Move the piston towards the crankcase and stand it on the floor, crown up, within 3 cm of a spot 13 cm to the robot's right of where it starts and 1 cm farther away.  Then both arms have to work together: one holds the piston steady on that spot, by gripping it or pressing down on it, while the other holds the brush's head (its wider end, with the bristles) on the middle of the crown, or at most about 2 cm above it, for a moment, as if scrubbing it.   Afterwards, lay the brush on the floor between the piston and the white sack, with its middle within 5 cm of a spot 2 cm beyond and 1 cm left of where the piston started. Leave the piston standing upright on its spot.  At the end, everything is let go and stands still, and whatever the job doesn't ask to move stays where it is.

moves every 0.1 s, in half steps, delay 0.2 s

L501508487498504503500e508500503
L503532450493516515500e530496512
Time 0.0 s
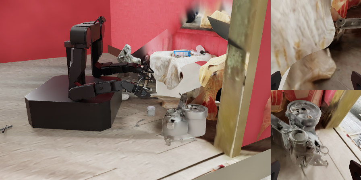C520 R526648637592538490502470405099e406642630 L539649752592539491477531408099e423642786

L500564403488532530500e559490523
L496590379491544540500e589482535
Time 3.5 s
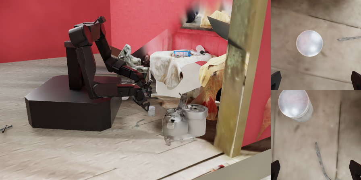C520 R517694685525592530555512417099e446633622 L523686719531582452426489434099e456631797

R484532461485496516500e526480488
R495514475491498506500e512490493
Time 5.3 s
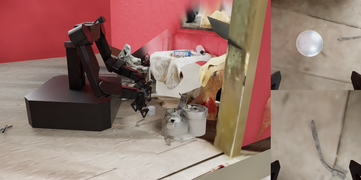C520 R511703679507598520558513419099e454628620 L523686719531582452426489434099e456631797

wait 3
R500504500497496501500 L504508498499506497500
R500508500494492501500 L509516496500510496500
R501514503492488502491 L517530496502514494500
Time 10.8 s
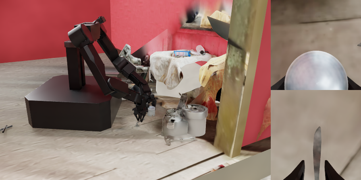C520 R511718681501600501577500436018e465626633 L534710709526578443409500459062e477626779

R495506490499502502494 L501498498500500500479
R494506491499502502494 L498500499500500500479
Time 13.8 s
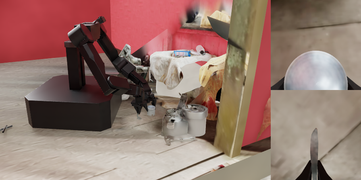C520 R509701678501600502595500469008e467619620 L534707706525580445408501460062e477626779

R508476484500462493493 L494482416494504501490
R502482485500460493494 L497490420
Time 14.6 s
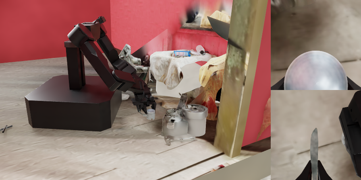C520 R509695675503600506597495524008e475608616 L532705681524577441408499462062e479628762

R505488489499462497494 L512518493
R503490488499460497494 L511518498
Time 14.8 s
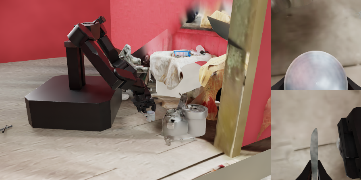C520 R510695674504600507593494537008e478605616 L531707679524577441407499462062e480627758

R506490490499460497493 L509514501
R503490492498462499493 L508512503
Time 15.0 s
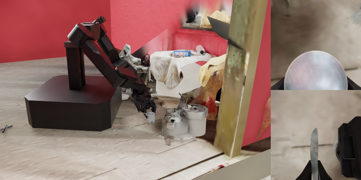C520 R510694674503600508587493549008e480603617 L532708677524577441407499462062e481626755

R505492496498460499493 L510506504
R503492499498460499494 L508502505
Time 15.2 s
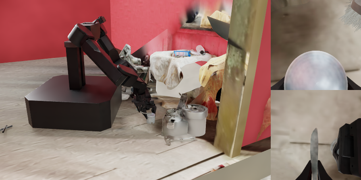C520 R511694672503600508579493561008e482599617 L532710677524578441408499462062e482626753

R505492508499460497494 L507502507
R504492517501458498494 L506502506
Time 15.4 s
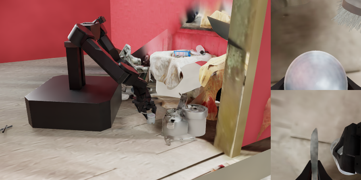C520 R511694669501600507571494570008e485596618 L532710677524578441408499462062e482626752

R502494515501456498494 L507502507
R504496512499458497494 L506502506
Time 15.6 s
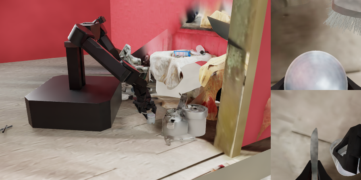C520 R512694669501600507564494577008e487594619 L532710677524578441408499462062e482626752

R502498508498460499494 L506502506
R502500511498460499494 L507502507
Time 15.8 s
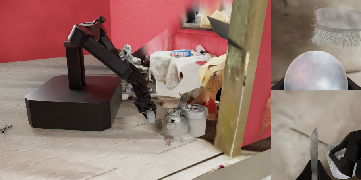C520 R513694669501600507549493587008e490590622 L532710677524578441408499462062e482626752

R504504509498462499494 L506502506
R504506509500464500494 L506502509
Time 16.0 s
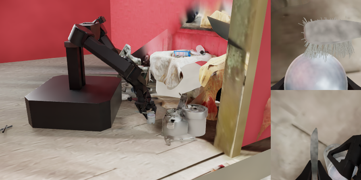C520 R513695669500600507537494593008e492588624 L532710677524578441408499462062e482626752

R503508507498468499493e502506511 L506502506
R506508502497472498494e496512502 L506502509
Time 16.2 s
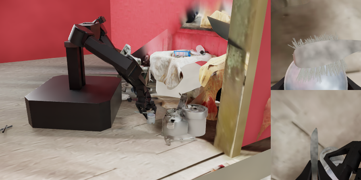C520 R513695670500600507527493596008e493587626 L532710677524578441408499462062e482626752

R496514510503482502494 L506502509
R488520507503484502494 L506504509e513490499
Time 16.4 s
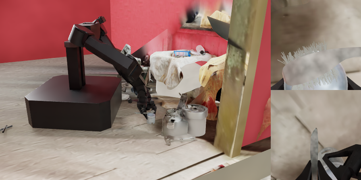C520 R515696669500600505512495599008e494587628 L532710677524578441408499462062e482626752

R491518504499486502493 L506504509e513490499
R488518504499488502493e488526500 L507504514
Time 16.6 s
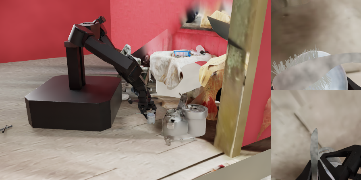C520 R516696670500600506507494600008e494587627 L532710677524578441408499462062e482626752

R490516512501490503494e486530496 L511504516
R482516517504498505494 L511504516
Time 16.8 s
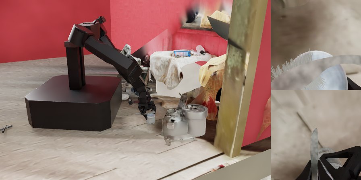C520 R516698668500600505501495600008e493588628 L531710675523577441407499462062e483625752

R491510506 L513504518
R500502504 L511502516
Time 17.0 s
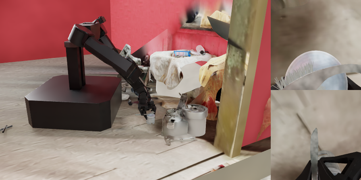C520 R515699669499600505498495600008e492590628 L531710675523577441407499462062e483625752

R498500506 L511502516
R497500505 L511504516
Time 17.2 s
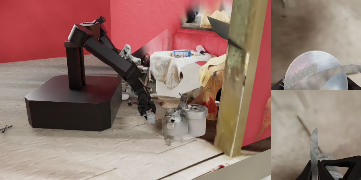C520 R514700669498600505498495600008e492591628 L531710675523577441407499462062e483625752

R497500505 L511504516
R496500507 L511504519
R496500507 L511502516
R496500507 L513504518
R496500507 L511504516
R496500507 L513504518
R496500507 L511502516
R497500505 L513502518
R497500505 L511504516
R498502503 L511504516
R496502502 L513504518
R496502502 L511504516
L511502516
L511502516
L511504516
L511504516
L511504519
L511502516
L511504516
L511504516503500499524
L511504519503500499524
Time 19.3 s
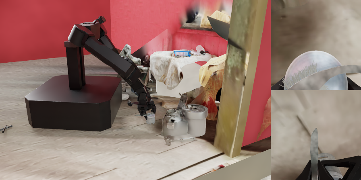C520 R514701669499600505498495600008e492592628 L531710675523577441407499462062e483625752

L513502518503498499519
L511506519
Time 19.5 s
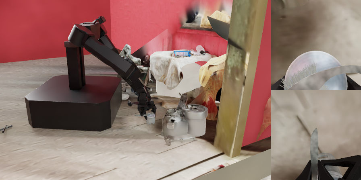C520 R514701669499600505498495600008e492592628 L531710675523577441407499463073e483625752

L508506517
L509508520
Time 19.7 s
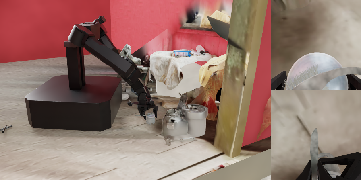C520 R514701669499600505498495600008e492592628 L532709675523577441407500463083e483624752

L509506520
L507500526
L505492529
L501478536500496500500
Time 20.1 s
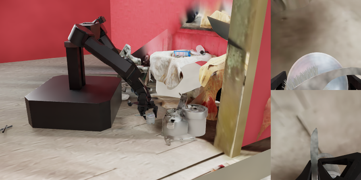C520 R514701669498600505498495600008e492592628 L532709675523577441407500463083e483624752

Re490512489 L499478549502492501500
Re489514488 L494472558501490503500
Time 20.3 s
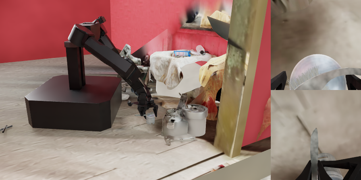C520 R514701669498600505498495600008e492592628 L532708675523578442407501464083e483624753

R494502501 L497462557499490502500
R498494492 L502452563498488499500
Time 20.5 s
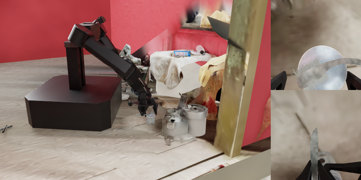C520 R515700671499600506496494600008e491593628 L532705680524579444408501461083e481626760

R506486494 L504452569500484500500
R508486495 L501470550500488500500
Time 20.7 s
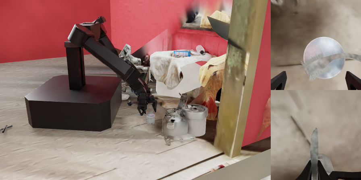C520 R514701672499600506496493600008e491594627 L531700684526579445409500458083e478628767

R515482502500502496493 L499470549500488500500
R521474511500500496493 L502464560502484504500
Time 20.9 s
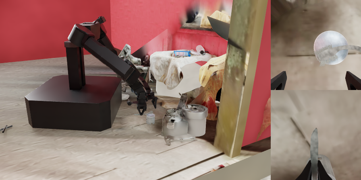C520 R513700672498600506496494600008e491594627 L532696690529579446412501453083e476629773

R522474514 L503470562502486501500
R533476526502498494493 L509472568503484499500
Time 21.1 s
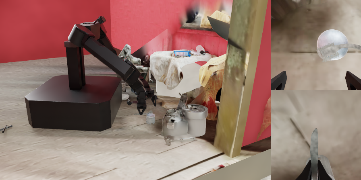C520 R513700673498600506496494600008e491593627 L532693692530580448413500450083e474629777

R536480544504496490493e510498525 L505466567502480504500
R532484547503496492493e509502527 L501470558502484504500
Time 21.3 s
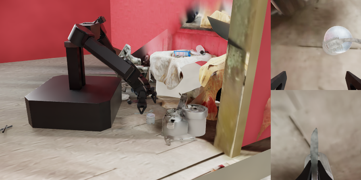C520 R514699673498600506496494600008e491593627 L532690696533580449416501447083e472629781

R533496545503498492493 L507470564503484502500
R535508546501498491493 L507466566503480502500
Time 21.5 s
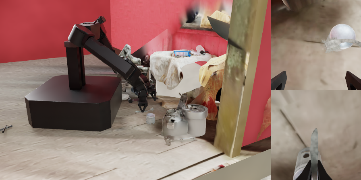C520 R516697678501600508494492600008e492593629 L533686701534581452419500441083e469630784

R525510539 L505472560502484501500
R521514549502498494493 L503474562503484502500
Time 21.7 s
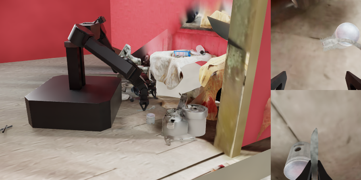C520 R519696683503600509492492599008e493593633 L534682707537582456424500436083e467630788

R530520550503496492493 L506472565504480505500
R526518538 L506476554502486501500
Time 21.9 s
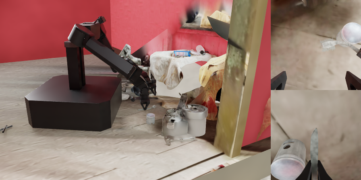C520 R521697688505599510491491599008e494595638 L534679711539582459427500431083e465629791

R525522539499500494493 L507478556502486501500
R530530538500498493493 L503476562504482505500
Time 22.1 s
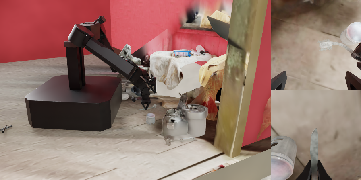C520 R523699694507599511489489599008e494596642 L535675716541583461432500427083e464629793

R527540543 L506474568504480505500
R521544535498500496493 L510472563503482502500
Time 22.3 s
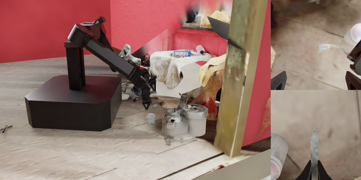C520 R525701698509599512487489599008e494598648 L535673720542583464435500424083e463629795

R521544516496500495493 L506478554503484502500
R519542500 L502484549503488502500
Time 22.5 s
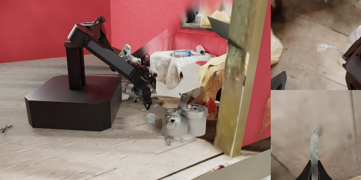C520 R527704704510598515486487598008e493601654 L537670725543584468441500420083e462628797

R515538491495504497493 L501490543503490502500
R513532491 L502492542502490504500
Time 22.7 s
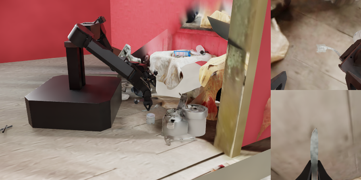C520 R528708708511598515485486598008e491604660 L537667728545584470444500417083e461628799

R508526491 L500498531501494503500
R508520491 L499504523
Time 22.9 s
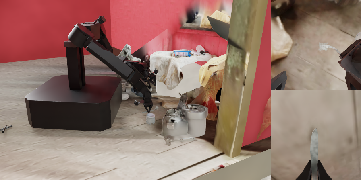C520 R529711708512598515486487598008e490606664 L538666731545585472447500415083e461627800

R506516490 L496508521
R506514490 L497508519
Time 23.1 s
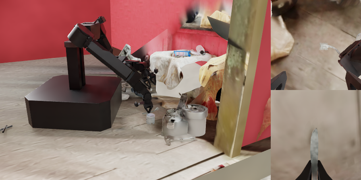C520 R529713708512598515486487598008e488607666 L538665732545585472448500415083e460627800

R505508492496498500523 L499508521
R504504490496498500523 L499508521
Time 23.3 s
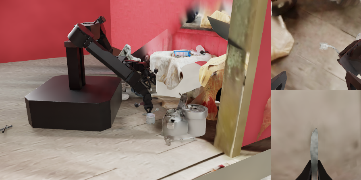C520 R530715708512598515487487598008e488608668 L538665732545585472448499415083e460627800

R504500493497498498519 L499508521
R504500493 L499508521
